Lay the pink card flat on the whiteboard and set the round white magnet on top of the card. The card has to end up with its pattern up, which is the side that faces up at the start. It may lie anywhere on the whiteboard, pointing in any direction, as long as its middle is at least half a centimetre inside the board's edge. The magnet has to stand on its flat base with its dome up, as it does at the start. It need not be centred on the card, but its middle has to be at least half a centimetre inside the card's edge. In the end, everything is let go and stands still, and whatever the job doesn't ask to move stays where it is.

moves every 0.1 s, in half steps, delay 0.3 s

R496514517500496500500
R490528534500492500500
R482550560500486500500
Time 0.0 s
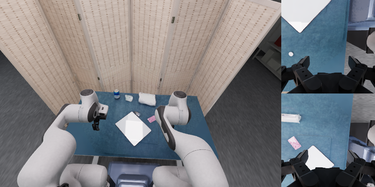C547 R559710367500600501498501400085e555629249 L433714368501600498498498400085e430628251

R478558574500482500500
R475566589500478500492
R474572595498476499492
R471576600498476499491
R472576601500476500500
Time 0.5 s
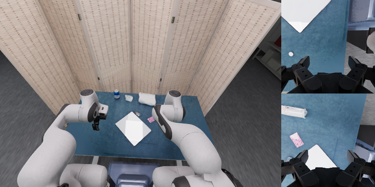C547 R555721379500600501509501400084e556624264 L433714368501600498498498400085e430628251

R473576600500474500494
R473576600500474500500
R472578598500476500500
R474578598500476500500
R479586584498476499500
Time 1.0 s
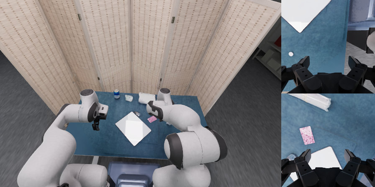C547 R548741404500600500532500405072e555622299 L433714368501600498498498400085e430628251

R480594575500478500500
R486590548500486500500
R493580529
R500554512
R500540507
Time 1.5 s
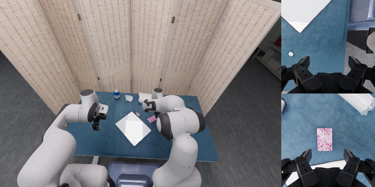C547 R542764424500600500551500414070e552633328 L433714368501600498498498400085e430628251

R501520503
R501506503
R502498504
hold
hold
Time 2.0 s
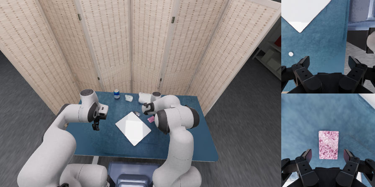C547 R541776427500600500552500415070e552639337 L433714368501600498498498400085e430628251

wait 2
R501518498
R504534498
R504544498500502500500
R502540501
R501528503
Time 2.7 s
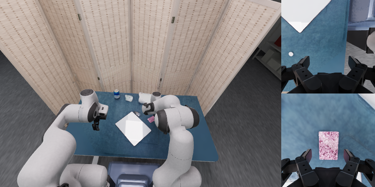C547 R541777427500600499552500415070e552640337 L433714368501600498498498400085e430628251

R499524504
R499518502
R501514503
R501508503502500501460
R501506503502500501460
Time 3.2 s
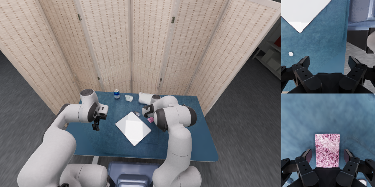C547 R542786426500600499552499414070e551644342 L433714368501600498498498400085e430628251

R499502502500500500461
R498498499500500500470
R499500497500500500478
R499500497500500500479
R499500497500500500479
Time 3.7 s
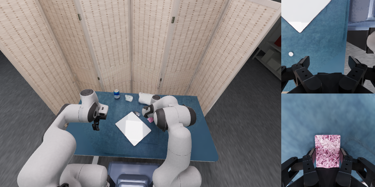C547 R542786427500600500552500414050e551645342 L433714368501600498498498400085e430628251

hold
R499484497
R499468497
R488446497
R476436494
R462450489
R458466487
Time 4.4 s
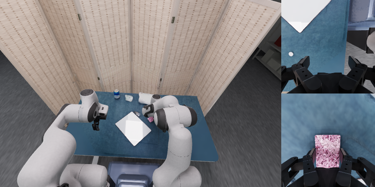C547 R542782427500600500551500414050e551643340 L433714368501600498498498400085e430628251

R477490492
R494498498
R506498502
hold
hold
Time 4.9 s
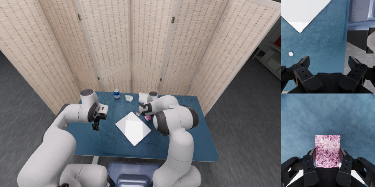C547 R534773425500600499551500414050e549638334 L433714368501600498498498400085e430628251

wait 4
R481500497
R461500491
R432500484
R422500480
R408500476
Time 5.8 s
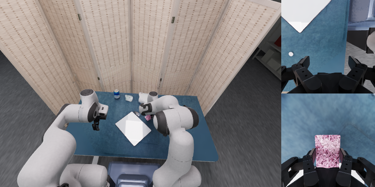C547 R532773424500600500552500414050e549638334 L433714368501600498498498400085e430628251

R400500473
R400502473
R409502479
R424512484
R431520486
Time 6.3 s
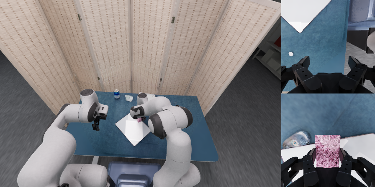C547 R509773418500600500552500414050e542638333 L433714368501600498498498400085e430628251

R447534489
R460540495
R483544501
R492540502
R498530503
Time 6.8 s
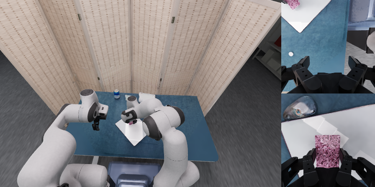C547 R490777413500600499552500414050e535641334 L433714368501600498498498400085e430628251

R498522503
R499512504
R501504503
hold
hold
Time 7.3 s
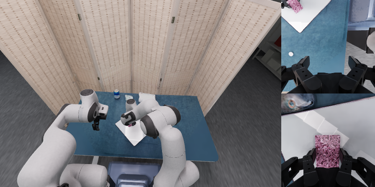C547 R489785413500600499552500414050e532645338 L433714368501600498498498400085e430628251

hold
R500502500500502500520
R500502500500502500520
R500502500500500500520
R500502500500500500513
R500502500500500500505
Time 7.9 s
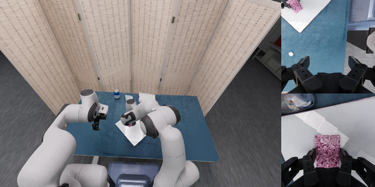C547 R489785413500600500551500414053e532645338 L433714368501600498498498400085e430628251

hold
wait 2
R500482500 L495512516
R500464500 L489522531
R504434498 L480542556
R507418493 L475550572
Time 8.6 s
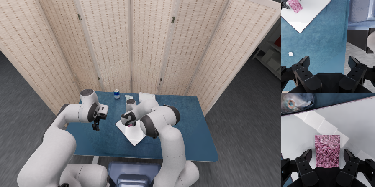C547 R489785413500600500551500414070e533645337 L433714368501600498498498400085e430627253

R529408485 L471560589
R549404477 L467566598
R580422466 L466570604
R594440458 L466572604502500501500
R607466453 L467570602502500501487
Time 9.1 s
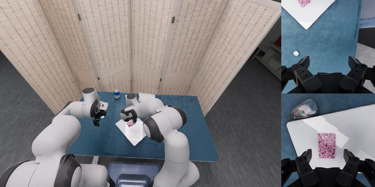C547 R492767413500600500551500414070e537636328 L428727385501600498498498400085e430622274

R609476454 L467570602502500501487
R609480454 L467570602503500499476
R608480456 L468572604503500499485
R608478456 L473582590500500500480
R608476456 L476588577500500500488
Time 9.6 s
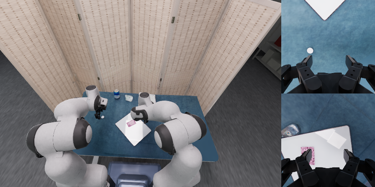C547 R518755403500600499551499414070e548625311 L419746411500600499498499400072e429624308

R606478454 L486588551500502500495
R606480454 L491578528
R593482460 L499556509
R580484466 L501542506
R557488475 L501520503
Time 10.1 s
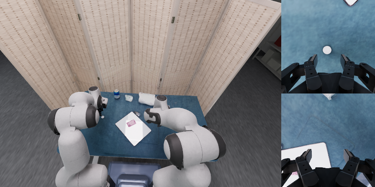C547 R546749393500600500551500414070e555621295 L413768429499600499498499400052e428636334

R545492479 L501506503
R522496488
R506498494
hold
hold
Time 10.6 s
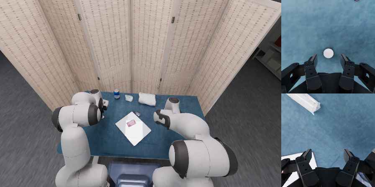C547 R563746386500600500551500414070e559620286 L413775430499600500498500400052e427640339

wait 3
L499518502
L497534501
L496544502
L498538503
L499524504
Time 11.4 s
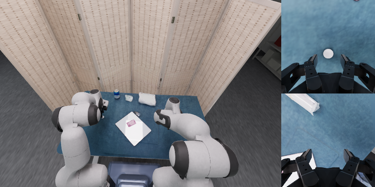C547 R563746386500600500551500414070e559620286 L413776429500600499498499400052e427640339

L499520504
L499518502
L499516502
L501508503503500499460
L501504503503500499460
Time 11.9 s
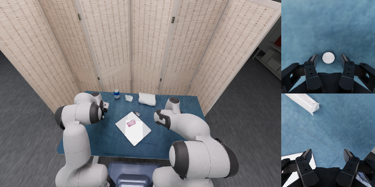C547 R563746386500600500551500414070e559620286 L413784429500600499498499400052e427644343

L499500502500500500460
L498500499500500500469
L499500502500500500478
L500500500500500500481
L500500500500500500481
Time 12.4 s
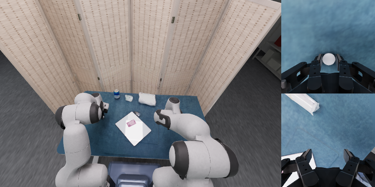C547 R563746386500600500551500414070e559620286 L413786430500600500498500400029e426645344

L500500500500500500481
hold
L500484500
L500470500
L512448496
L525442490
L536454488
L539470487
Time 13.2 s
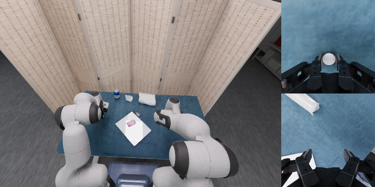C547 R563746386500600500551500414070e559620286 L413782430500600500498500400028e427643342

L520490491
L505496496
L494500498
hold
hold
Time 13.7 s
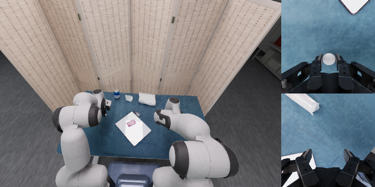C547 R563746386500600500551500414070e559620286 L420773428501600500498500400028e429638337

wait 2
L522500495
L544500491
L579498482
L591498481
L606500476
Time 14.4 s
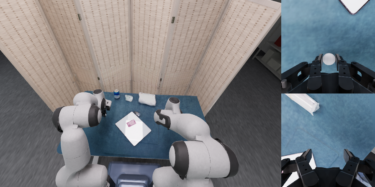C547 R563746386500600500551500414070e559620286 L422773428500600500498500400028e430638336

L617502474
L623500473
L620498473
L609498476
L603500477
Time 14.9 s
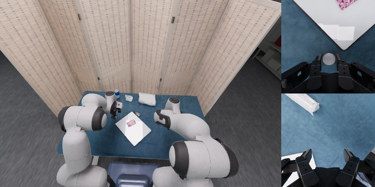C547 R563746386500600500551500414070e559620286 L449773422500600499498499400028e438636333

L594504480
L587508483
L570520488
L557530489
L534538496
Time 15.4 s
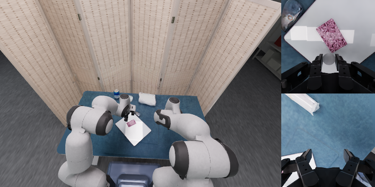C547 R563746386500600500551500414070e559620286 L478773416500600500498500400028e447636331

L517542499
L505534503
L502524504
L501510503
hold
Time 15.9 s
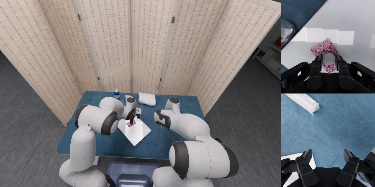C547 R563746386500600500551500414070e559620286 L488781413500600499498499400028e452640335

hold
hold
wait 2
L500502500500500500532
L500502500500500500532
L500500500500500500532
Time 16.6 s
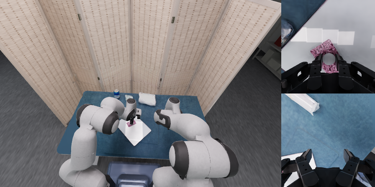C547 R563746386500600500551500414070e559620286 L489783414500600500498500400028e453642337

L500498500500500500524
L500484500500500500515
L500470500500500500506
L499446497
L499436494
